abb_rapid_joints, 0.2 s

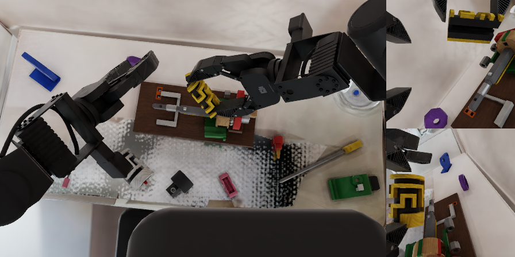R joints -117 -20 156 -106 162 24 14, 349 36 152, -6 76 -64, -46 -59 -66, 80. L joints 94 106 36 -138 -71 46 -16, 397 157 172, 78 -43 -45, -2 71 -71, 71. Camera 135 36 855, 21 2 -98, 9 -100 0
T_ROB_R: MoveAbsJ [-116.7,-20.3,156.1,-105.8,161.6,23.6,13.9], vmax, fine, tool0;
T_ROB_R: g_MoveTo 79.6;
T_ROB_L: MoveAbsJ [94.2,106.0,36.3,-137.9,-71.5,45.5,-15.8], vmax, fine, tool0;
T_ROB_L: g_MoveTo 70.9;

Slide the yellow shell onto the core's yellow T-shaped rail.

T_ROB_R: MoveAbsJ [-116.5,-20.3,156.2,-105.8,161.6,23.7,13.9], vmax, fine, tool0;
T_ROB_R: g_MoveTo 37.6;
T_ROB_L: MoveAbsJ [95.8,105.1,34.7,-133.2,-74.0,43.3,-4.2], vmax, fine, tool0;
T_ROB_L: g_MoveTo 69.7;
